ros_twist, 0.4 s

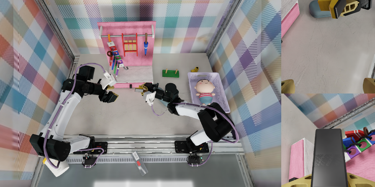R 300 -8 210, 42 90 -8, 49 -16 85, 22. L 243 140 267, 23 -70 -68, -89 -44 15, 64. Camera -161 1 954, 50 0 -87, -1 -100 -1

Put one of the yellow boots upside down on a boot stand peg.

right_twist: {linear: {x: 0.080, y: -0.093, z: -0.030}, angular: {x: 0.14, y: 0.36, z: -0.29}}
right_gripper: {position: 0.000}
left_twist: {linear: {x: 0.012, y: 0.083, z: 0.003}, angular: {x: -0.12, y: -0.22, z: 0.39}}
left_gripper: {position: 0.064}
